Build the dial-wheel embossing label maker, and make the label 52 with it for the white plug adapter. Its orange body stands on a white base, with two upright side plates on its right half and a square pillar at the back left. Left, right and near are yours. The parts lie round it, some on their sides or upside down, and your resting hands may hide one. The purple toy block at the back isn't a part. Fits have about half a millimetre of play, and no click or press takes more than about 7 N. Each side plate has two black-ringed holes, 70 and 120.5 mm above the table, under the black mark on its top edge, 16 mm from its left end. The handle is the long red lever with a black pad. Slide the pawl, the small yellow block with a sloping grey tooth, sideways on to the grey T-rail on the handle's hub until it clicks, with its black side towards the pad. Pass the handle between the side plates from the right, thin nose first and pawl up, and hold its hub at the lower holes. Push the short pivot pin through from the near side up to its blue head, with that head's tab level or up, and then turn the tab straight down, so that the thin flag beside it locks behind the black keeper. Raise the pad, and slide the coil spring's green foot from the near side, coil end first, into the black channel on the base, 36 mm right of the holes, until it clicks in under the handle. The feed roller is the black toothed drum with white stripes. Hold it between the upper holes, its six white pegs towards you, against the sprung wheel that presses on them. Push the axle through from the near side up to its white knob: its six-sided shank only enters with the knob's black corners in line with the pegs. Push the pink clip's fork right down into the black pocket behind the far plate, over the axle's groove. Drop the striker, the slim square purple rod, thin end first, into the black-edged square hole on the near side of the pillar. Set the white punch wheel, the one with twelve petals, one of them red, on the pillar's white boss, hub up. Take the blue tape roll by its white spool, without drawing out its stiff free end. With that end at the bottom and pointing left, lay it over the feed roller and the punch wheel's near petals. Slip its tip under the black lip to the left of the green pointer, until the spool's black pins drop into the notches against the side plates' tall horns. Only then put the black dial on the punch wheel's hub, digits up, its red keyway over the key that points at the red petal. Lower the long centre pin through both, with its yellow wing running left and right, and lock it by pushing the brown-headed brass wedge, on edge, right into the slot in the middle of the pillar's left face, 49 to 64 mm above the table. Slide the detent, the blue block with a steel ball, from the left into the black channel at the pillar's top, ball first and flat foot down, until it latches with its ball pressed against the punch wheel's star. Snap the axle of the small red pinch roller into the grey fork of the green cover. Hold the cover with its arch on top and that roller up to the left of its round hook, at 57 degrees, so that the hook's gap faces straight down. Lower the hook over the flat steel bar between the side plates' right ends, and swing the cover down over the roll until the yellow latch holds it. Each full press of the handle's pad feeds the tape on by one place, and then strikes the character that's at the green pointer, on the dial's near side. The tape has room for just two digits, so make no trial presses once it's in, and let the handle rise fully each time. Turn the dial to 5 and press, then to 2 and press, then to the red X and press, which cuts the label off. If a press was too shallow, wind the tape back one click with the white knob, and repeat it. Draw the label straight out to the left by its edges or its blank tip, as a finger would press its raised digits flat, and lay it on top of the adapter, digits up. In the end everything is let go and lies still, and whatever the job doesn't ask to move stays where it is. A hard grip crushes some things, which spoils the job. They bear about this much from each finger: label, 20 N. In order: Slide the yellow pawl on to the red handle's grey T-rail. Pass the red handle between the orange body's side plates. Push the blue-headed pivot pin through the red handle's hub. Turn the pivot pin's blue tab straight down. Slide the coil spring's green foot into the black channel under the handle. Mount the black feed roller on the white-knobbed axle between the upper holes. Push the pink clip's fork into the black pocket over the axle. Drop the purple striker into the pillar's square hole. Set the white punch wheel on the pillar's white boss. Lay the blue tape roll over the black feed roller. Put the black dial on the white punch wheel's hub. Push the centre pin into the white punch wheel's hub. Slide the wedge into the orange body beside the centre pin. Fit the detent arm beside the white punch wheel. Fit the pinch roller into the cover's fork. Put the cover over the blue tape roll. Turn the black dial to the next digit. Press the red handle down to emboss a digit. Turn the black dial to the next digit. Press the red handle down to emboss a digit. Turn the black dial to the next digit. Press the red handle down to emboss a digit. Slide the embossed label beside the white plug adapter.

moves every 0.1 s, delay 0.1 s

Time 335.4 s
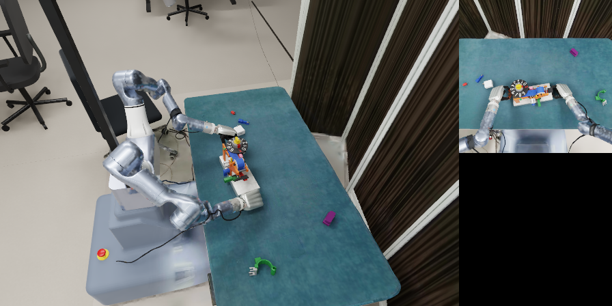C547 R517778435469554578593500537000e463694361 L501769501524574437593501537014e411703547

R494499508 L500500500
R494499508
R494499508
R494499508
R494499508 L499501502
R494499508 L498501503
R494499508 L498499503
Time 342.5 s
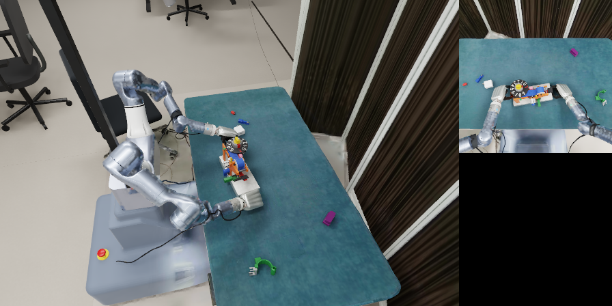C547 R517778435469554578593500537000e463694361 L503769498525574437593501538014e414705544

R495499508
R494499508
R494499508
R495499508 L500500498
R495499508 L500499497499501500491
R494499508 L501500496
R494499508 L501500495
R495499508 L501500494
R495499508 L500500500
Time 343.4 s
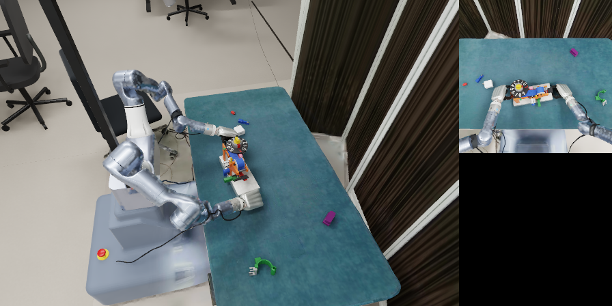C547 R517778435469554578593500537000e463694361 L503769498525574437593501537014e414705544

R494499508 L500500500500500500491
R494499508
R495499508
R495499508
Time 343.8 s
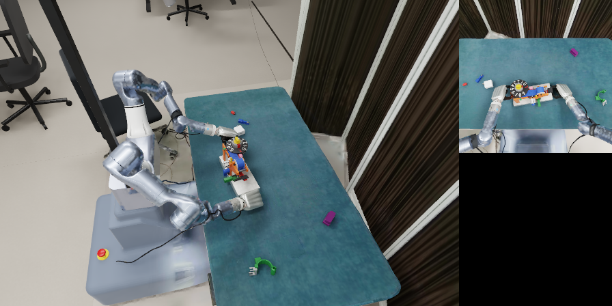C547 R517778435469554578593500537000e463694361 L503769497525574437593501537014e414705544

R494499508
R494499508 L501500497
R495499508 L502500494
R495499508 L500500500
R494499508 L500500500500500500491
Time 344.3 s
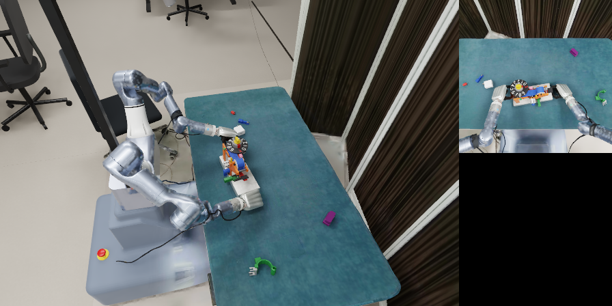C547 R517778435469554578593500537000e463694361 L503769497525574438592501538014e414705544

R494499508
R495499508
R495499508
R494499508
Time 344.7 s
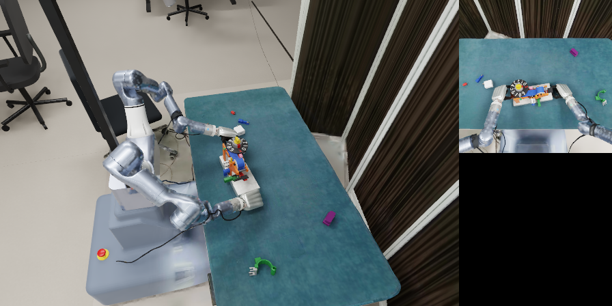C547 R517778435469554578593500537000e463694361 L503769497525574438592500538014e414705544

R494499508 L500500498
R495499508 L500500497499501500491
R495499508 L500500496
R494499508 L500500495
R494499508 L500500500500500500491
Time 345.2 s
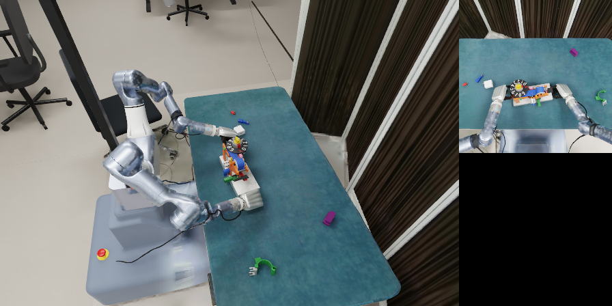C547 R517778435469554578593500537000e463694361 L503769497525574438592501538014e414705544

R495499508
R495499508
R494499508
R494499508 L499500501
R495499508 L497500503499502500491
R495499508 L497499502
R494499508 L500500500500500500491
R495499507 L500500500
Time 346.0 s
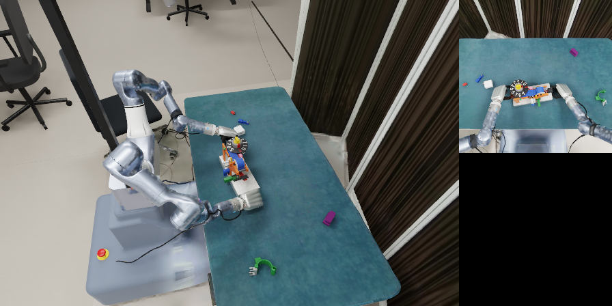C547 R517778435469554578593501537000e463694361 L503768498525573437593501537014e413704545

R495499507
R495499507
R495499507
R495499507 L499500499500501500491
R495499507 L499499498
R495499507 L500499497
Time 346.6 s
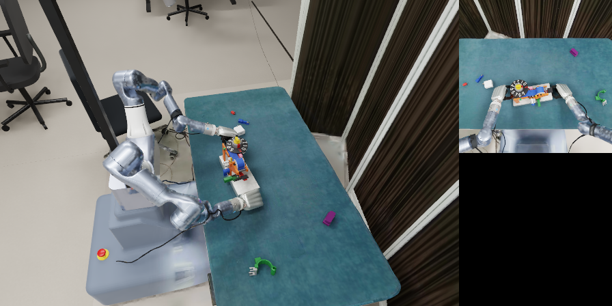C547 R517778435469554578593501537000e463694361 L503768498525573437593501537014e413704545

R495499507 L500500496
R495499507 L500500495
R495499507 L501500495
R495499507 L501500494
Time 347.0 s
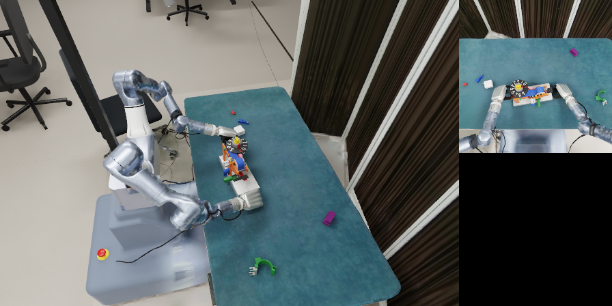C547 R517778435469554578593501537000e463694361 L503768497525574437593501537014e414705544

R495499507 L500500500500500500491
R495499507
R495499507
R495499507
R495499507 L500500501
R495499507 L499500502
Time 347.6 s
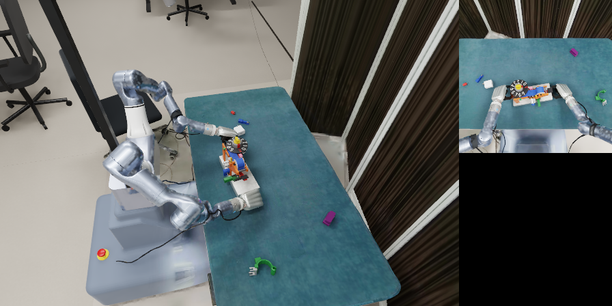C547 R517778435469554578593501537000e463694361 L503768497525574437593501537014e414705544

R495499507 L498500503
R495499507 L498500505
R495499507 L499500504
R495499507 L500500503
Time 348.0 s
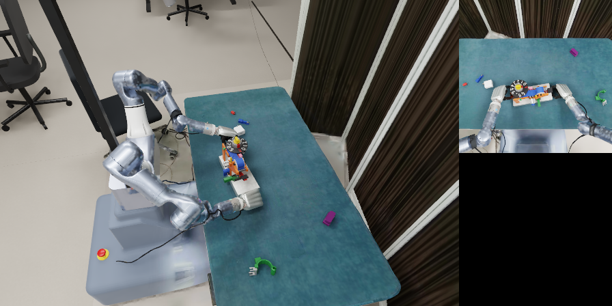C547 R517778435469554578593501537000e463694361 L502768498524573437593501537014e413704545

R495499507 L500500502
R495499507 L500500502
R495499507 L500500502
R495499507 L500500502
R495499507
R495499507
R495499507
R495499507 L500501500
R495499507 L501501500
R495499507 L501501499
R495499507 L501501498
R495499507 L501501497
R495499507 L502500497
